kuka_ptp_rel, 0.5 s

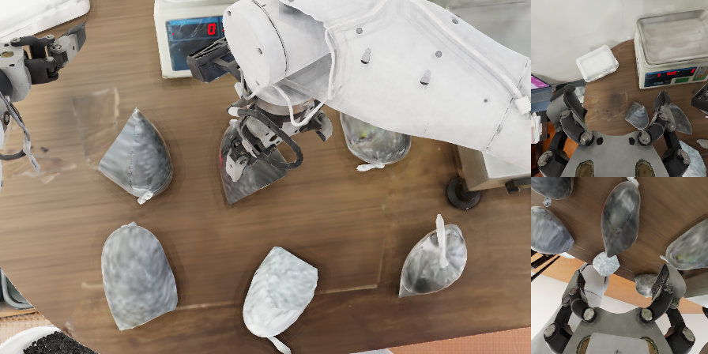R joints 9 -79 -12 -68 19 27 84, 420 -15 151, -20 9 -98, 46 -87 -17, 120. L joints 55 -68 -82 -113 66 9 -80, 555 244 288, 81 -11 -58, -15 -99 -3, 120. Camera 231 19 875, 21 -3 -98, -12 -99 0

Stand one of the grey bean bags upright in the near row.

R: PTP_REL {A1 -4.72, A2 -4.14, A3 -1.78, A4 13.50, A5 5.46, A6 -10.13, A7 -3.12}
